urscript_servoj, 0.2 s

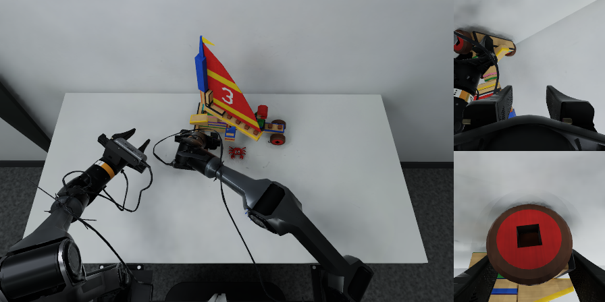R joints 53 149 -129 -40 59 -105, 448 92 34, 63 -8 -77, 12 99 -1, 69. L joints 18 82 -29 65 -48 -22, 368 256 171, 84 -41 -35, 52 80 30, 43. Camera -4 14 884, 42 -1 -91, 1 -100 1
servoj([0.9289, 2.6002, -2.2548, -0.7018, 1.0309, -1.8350]) # right
rq_move(79) # right
servoj([0.3111, 1.4394, -0.5132, 1.1383, -0.8331, -0.3848]) # left
rq_move(144) # left

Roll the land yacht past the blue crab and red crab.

servoj([0.9316, 2.6000, -2.2563, -0.7101, 1.0209, -1.8307]) # right
rq_move(172) # right
rq_move(142) # left
